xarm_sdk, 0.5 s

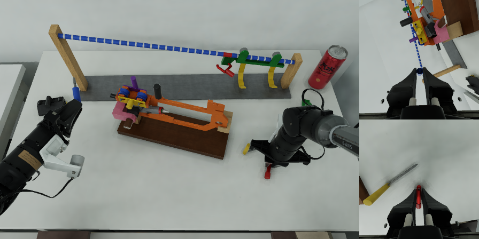R 257 -240 19, -4 1 -100, -30 -95 0, 9. L 304 231 220, 90 -42 -13, 6 40 -92, 13. Camera -4 -7 705, 50 2 -87, 1 -100 -1
right.set_servo_cartesian([256.6, -240.3, 18.9, 179.9, 2.2, -17.6])
right.set_gripper_position(91)
left.set_servo_cartesian([303.9, 230.7, 219.7, -97.9, 22.3, -118.0])
left.set_gripper_position(126)

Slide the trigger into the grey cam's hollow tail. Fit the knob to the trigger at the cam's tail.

right.set_servo_cartesian([256.7, -240.3, 18.9, 179.9, 2.2, -17.6])
right.set_gripper_position(0)
left.set_servo_cartesian([257.0, 158.2, 163.1, -106.9, 23.8, -142.1])
left.set_gripper_position(0)
